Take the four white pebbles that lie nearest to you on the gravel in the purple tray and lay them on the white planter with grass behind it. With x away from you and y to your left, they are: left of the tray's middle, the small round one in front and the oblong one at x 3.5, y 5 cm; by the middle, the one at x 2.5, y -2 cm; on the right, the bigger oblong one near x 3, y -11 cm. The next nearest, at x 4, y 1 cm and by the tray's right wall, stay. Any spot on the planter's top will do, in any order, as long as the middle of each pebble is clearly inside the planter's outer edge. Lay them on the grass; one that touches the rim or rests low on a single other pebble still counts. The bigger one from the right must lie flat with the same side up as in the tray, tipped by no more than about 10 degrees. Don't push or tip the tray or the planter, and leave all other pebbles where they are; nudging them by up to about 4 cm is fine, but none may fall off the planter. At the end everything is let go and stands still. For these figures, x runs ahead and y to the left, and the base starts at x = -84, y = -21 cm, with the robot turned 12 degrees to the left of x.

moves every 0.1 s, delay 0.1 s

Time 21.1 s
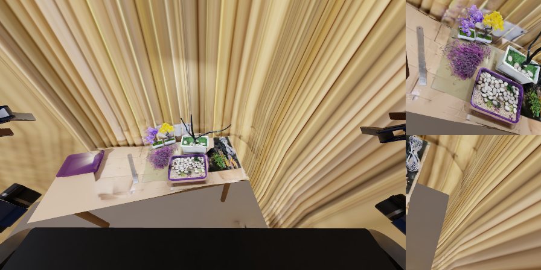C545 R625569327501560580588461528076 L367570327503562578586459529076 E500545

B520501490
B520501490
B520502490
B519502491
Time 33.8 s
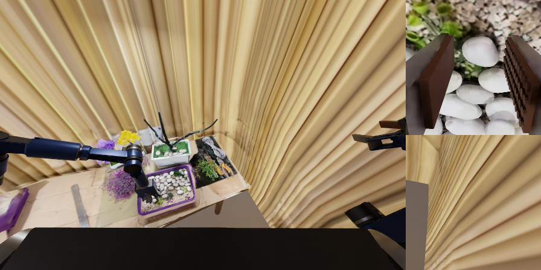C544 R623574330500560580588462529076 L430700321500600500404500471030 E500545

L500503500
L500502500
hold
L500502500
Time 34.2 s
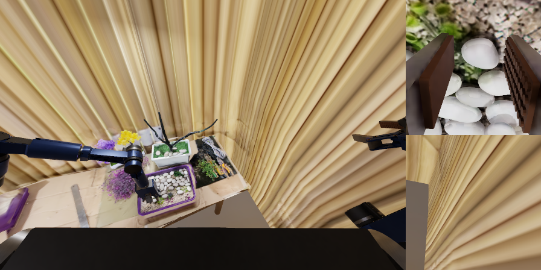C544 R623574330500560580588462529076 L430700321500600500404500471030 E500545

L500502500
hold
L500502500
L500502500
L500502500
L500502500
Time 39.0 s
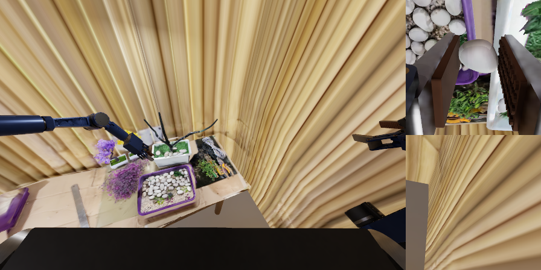C544 R623574330500560580588462529076 L421671374542590505485502599023 E500545

L514515537501507499500
L521522524
L515517511
L510509502
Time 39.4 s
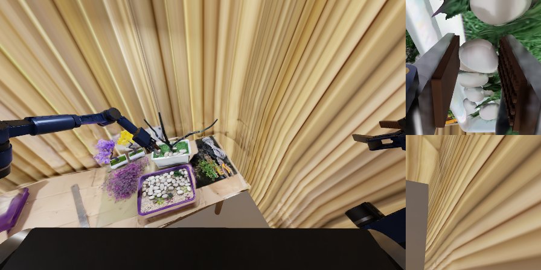C544 R623574330500560580588462529076 L427677389544590503494500600023 E500545

L504504500
L501501499
hold
hold
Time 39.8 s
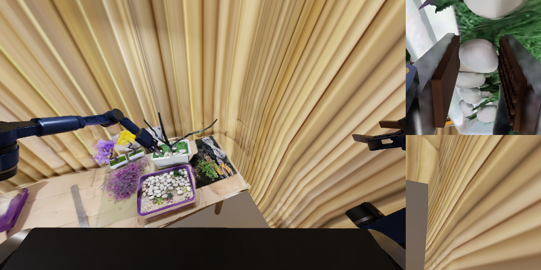C544 R623574330500560580588462529076 L428678389544590503494500600023 E500545

L500502500
L499502501
L499502501
L499502500
L499502500
L499503500501499500500
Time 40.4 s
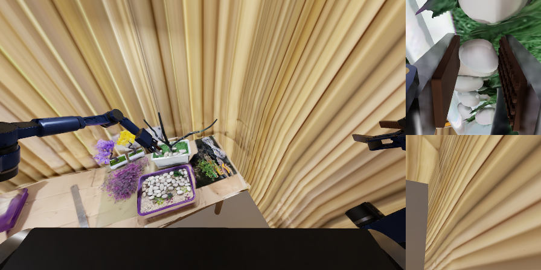C544 R623574330500560580588462529076 L428679390544590503494500600023 E500545

L499503500
hold
L500501500
L501502500
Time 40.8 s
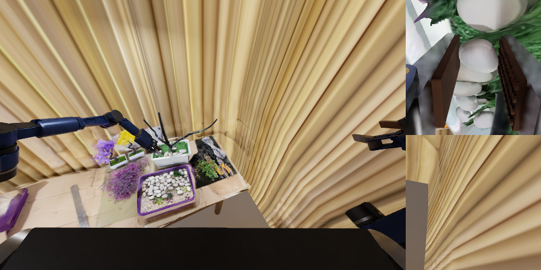C544 R623574330500560580588462529076 L427680390544590504493499600023 E500545

L501502500
L501503500
L500503500
L500503500
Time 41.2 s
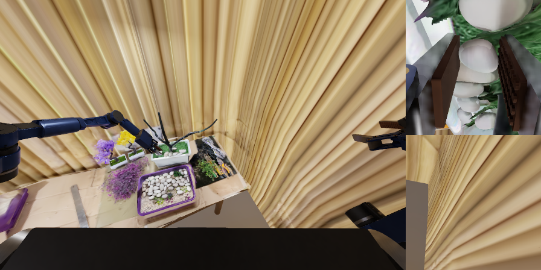C544 R623574330500560580588462529076 L428681390544590503493500600023 E500545

L501503500
L501503500
L500503500
L501502500
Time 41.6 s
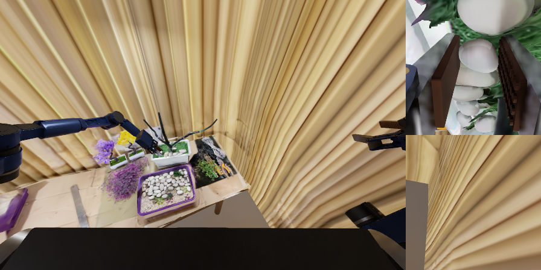C544 R623574330500560580588462529076 L428682390544589504493500600023 E500545

L501503499
L500502499
L500501500
L501501500
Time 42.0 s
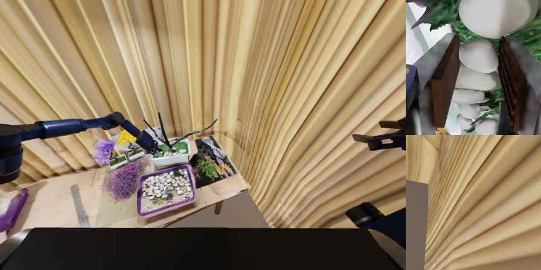C544 R623574330500560580588462529076 L428682390544589503493500600023 E500545

L501502500
hold
L500502500
hold
L500502500
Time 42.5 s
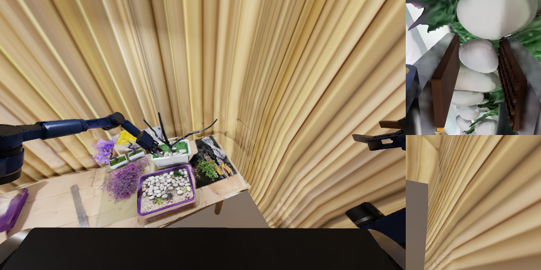C544 R623574330500560580588462529076 L428683390544589504493500600023 E500545

L501502500
hold
L500502499
hold
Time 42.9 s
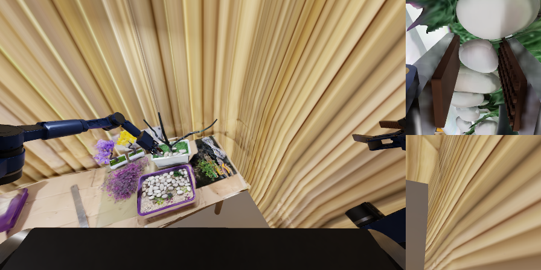C544 R623574330500560580588462529076 L428683390544589503493500600023 E500545

L501502500
hold
L500500500
hold
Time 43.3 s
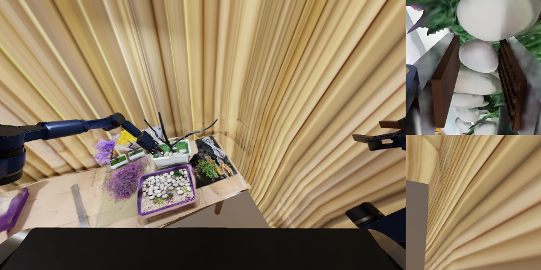C544 R623574330500560580588462529076 L429684390545589504493500600023 E500545

hold
hold
L500500500500500500514
L500500500500500500512
L499496500500500500509
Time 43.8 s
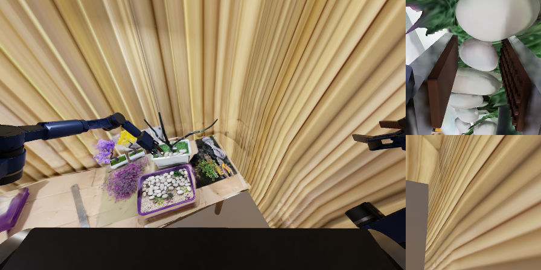C544 R623574330500560580588462529076 L429684390545589504493500600025 E500545

L498492500
L488478500
L480466499
L478474480498492502500
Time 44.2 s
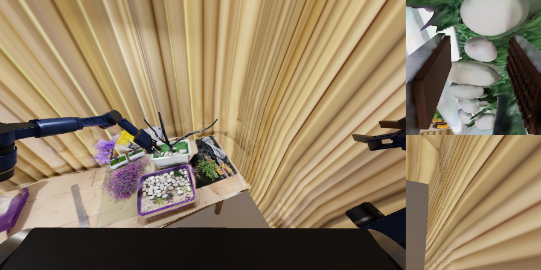C544 R623574330500560580588462529076 L425678389544590504493500600033 E500545

L481485459496484504500
L489494452495478506500
L497501454493473508500
L503504455493474508500
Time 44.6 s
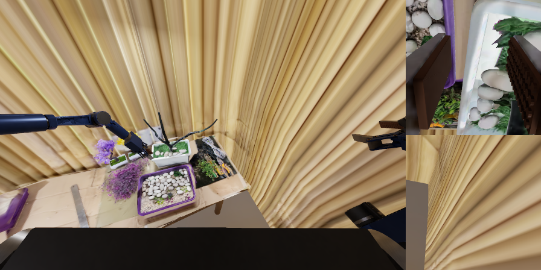C544 R623574330500560580588462529076 L419672376537592508468504595033 E500545

L503504460494474508500
L505506460493473508500
L505507461493472508500
L506512456492469509500
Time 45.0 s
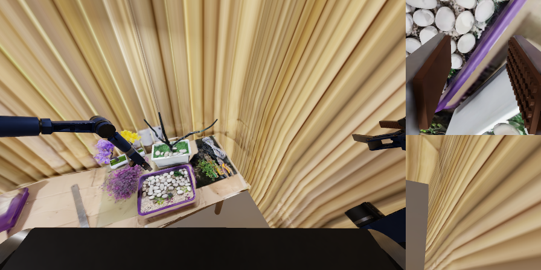C544 R623574330500560580588462529076 L419675355519598510425508566033 E500545

L508518450491465510500
L510528451492471508500
L510537453493478506500
L507540464496488503500
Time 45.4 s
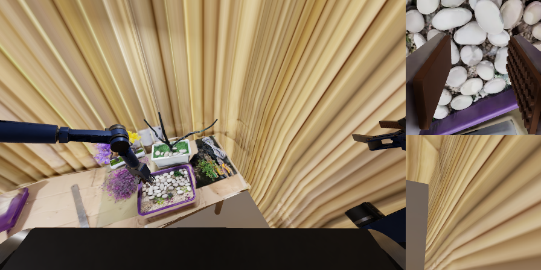C544 R623574330500560580588462529076 L423685335502600503403502522033 E500545

L506540476499497501500
L503526486
L502513493
L501506498
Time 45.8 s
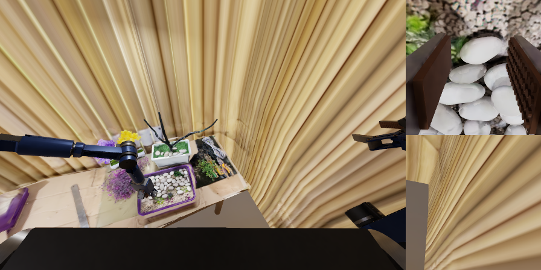C544 R623574330500560580588462529076 L424698325500600500401500516033 E500545

hold
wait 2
L499501500
L499502500
L500503500
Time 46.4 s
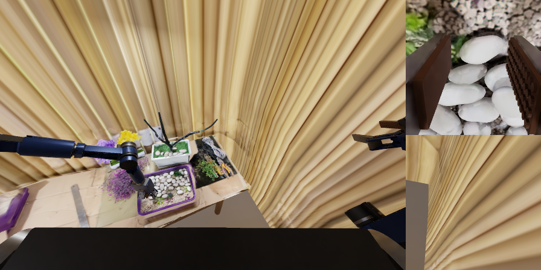C544 R623574330500560580588462529076 L424699325500600500401500515033 E500545

L499503500
L499502500
L499502500
L499502501
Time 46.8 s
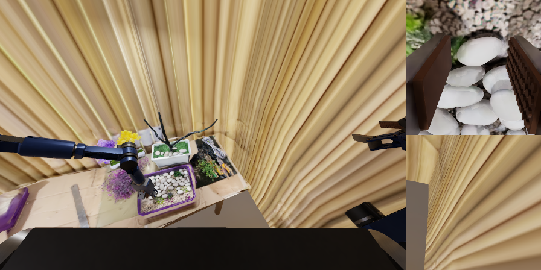C544 R623574330500560580588462529076 L424700325500600500401500515033 E500545

L500502500
L500503500
L500503500
L500503500
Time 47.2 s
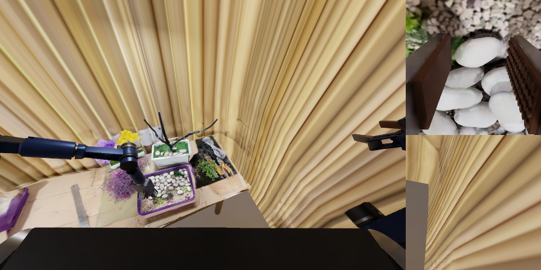C544 R623574330500560580588462529076 L424701326500600500401500515033 E500545

L500503500
L500503500
L500502500
L500502500
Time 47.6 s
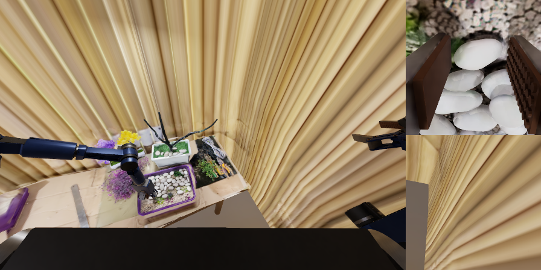C544 R623574330500560580588462529076 L424702326500600500401500515033 E500545

hold
L500502499
hold
L500501500
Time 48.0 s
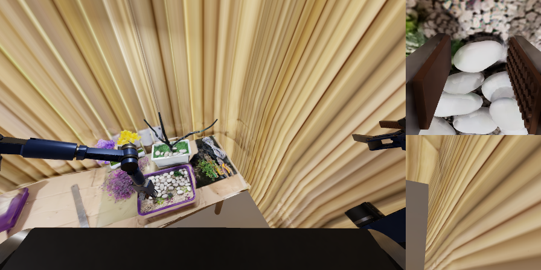C544 R623574330500560580588462529076 L424702325500600500401500515033 E500545

L500502501
hold
L500501500
L500502499
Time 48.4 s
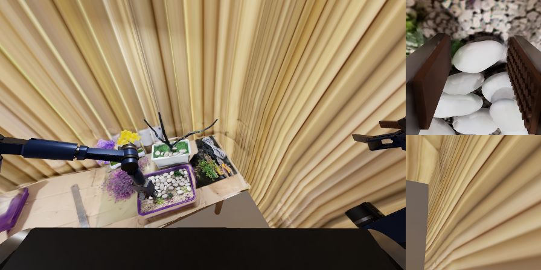C544 R623574330500560580588462529076 L424703326500600500401500515033 E500545

L500502500
L500500500
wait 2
L500500501
L500499500
hold
L500500500500500500488
L500500500500500500488
L499500500500500500492
L500500500500500500493
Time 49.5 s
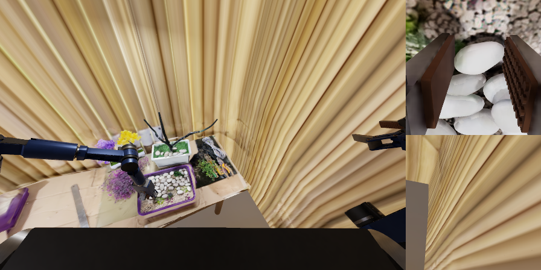C544 R623574330500560580588462529076 L424703326500600500401500515029 E500545

L500496500500500500493
L500492500500500500494
L499476507501500500504
L498462512501501500490
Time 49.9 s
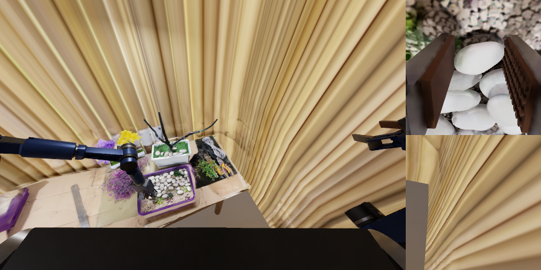C544 R623574330500560580588462529076 L424700326500600501401500515029 E500545

L496458528505504498490
L494457542508507497504
L492464552511509496500
L492473558513511495500
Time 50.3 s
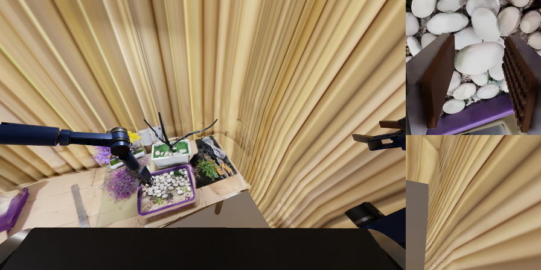C544 R623574330500560580588462529076 L422682339503600509403501523028 E500545

L489481559513511496500
L490484560514511496500
L491489561513510496500
L492493561512509496500
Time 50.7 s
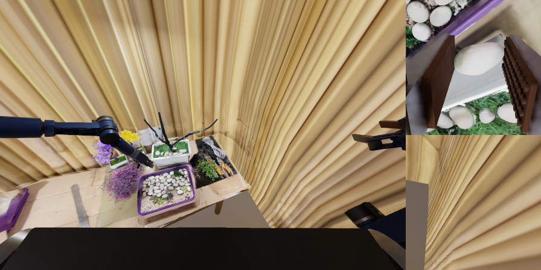C544 R623574330500560580588462529076 L419674365514595527409501542028 E500545

L495500560508507497500
L498507560505504498500
L505515549503501498500
L508522538
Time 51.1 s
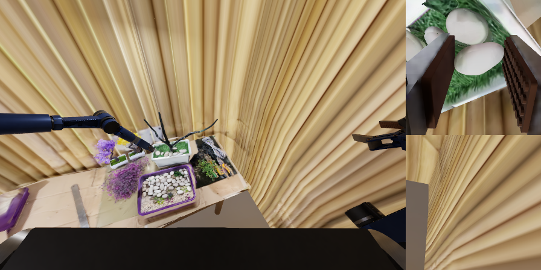C544 R623574330500560580588462529076 L418674392521591537414500550028 E500545

L509517520
L506510508
L502504504
L502502500
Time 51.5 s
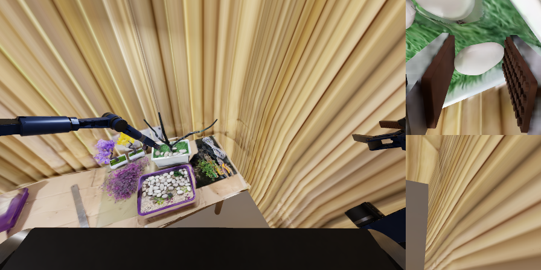C544 R623574330500560580588462529076 L421680400522590537414500550028 E500545

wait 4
L500502500
L500503501
L501503501
L501503500
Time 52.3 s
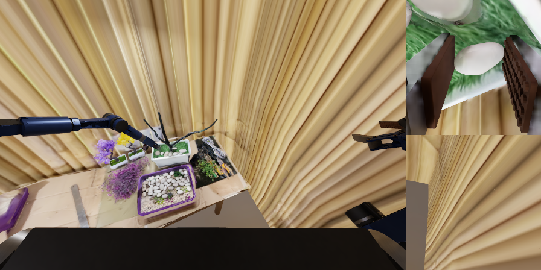C544 R623574330500560580588462529076 L421681400522590537413500550029 E500545

L500503500
L500503501
hold
L500502500
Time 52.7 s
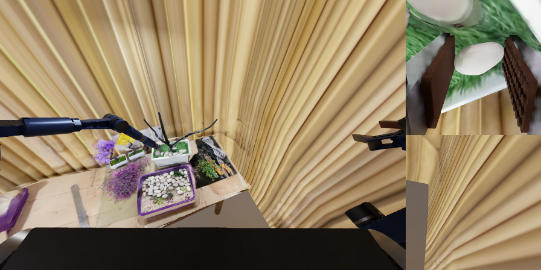C544 R623574330500560580588462529076 L421682401522590537413500550029 E500545

L500502500
L501503500
L501503500
L500503500
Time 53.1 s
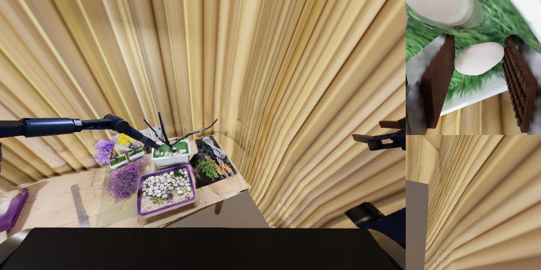C544 R623574330500560580588462529076 L421682401522590537413500550029 E500545

L500503501
L500503501
L500502500
hold
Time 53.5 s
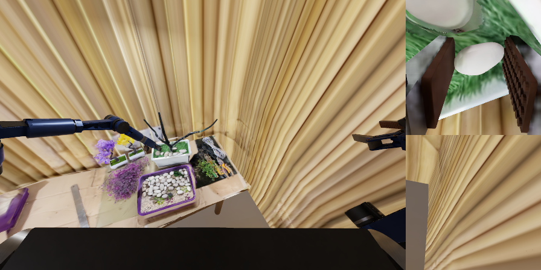C544 R623574330500560580588462529076 L421683401522590537413500550028 E500545

L501502500
L500502500
L500502501
hold
L500500500
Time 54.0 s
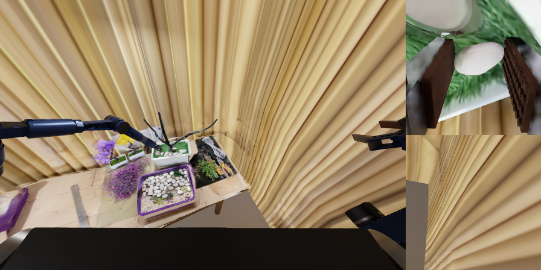C544 R623574330500560580588462529076 L421684401522590537413500550028 E500545

hold
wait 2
L500500500500500500514
L500500500500500500513
L499496499500500500509
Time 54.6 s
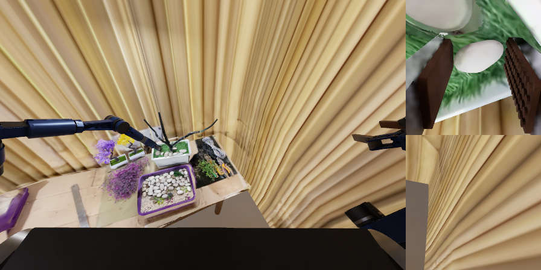C544 R623574330500560580588462529076 L421684401522590537413500550035 E500545

L499491498
L493476490
L488463481
L504473464500496500500
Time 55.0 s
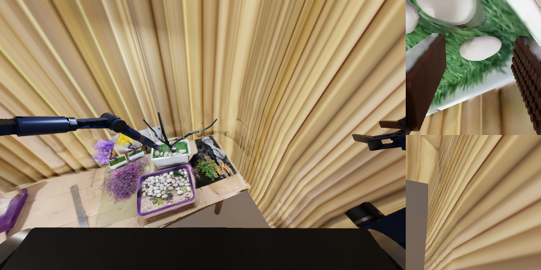C544 R623574330500560580588462529076 L419677397522590537413500550039 E500545

L522488449499492501500
L536498446497488501500
L544503448497483500500
L548507448496480501500
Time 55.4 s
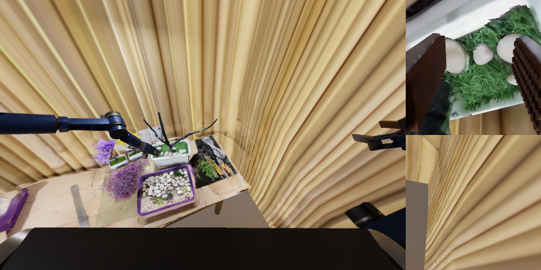C544 R623574330500560580588462529076 L428673377514592537405501532039 E500545

L548508450495479501500
L549513451496480501500
L548518450496480501500
L544528451496485500500
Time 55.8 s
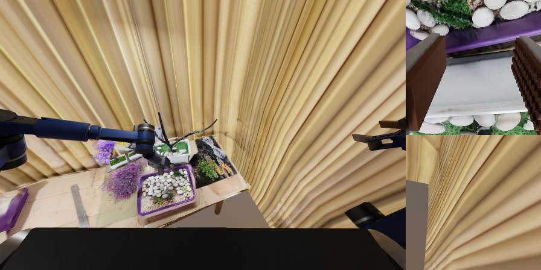C544 R623574330500560580588462529076 L448678354500594533400501498039 E500545

L540537454497489500500
L527541465498493501500
L519543474
L509529484
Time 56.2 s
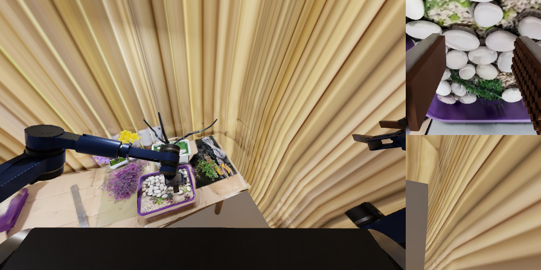C544 R623574330500560580588462529076 L462693339495595530402500483039 E500545

L502515492
L501506498
hold
hold
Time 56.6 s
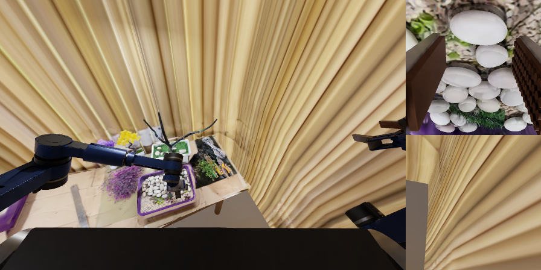C544 R623574330500560580588462529076 L463699336494595530402499483039 E500545

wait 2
L500501500
L500502499
L500502498
L501502499
L501502499
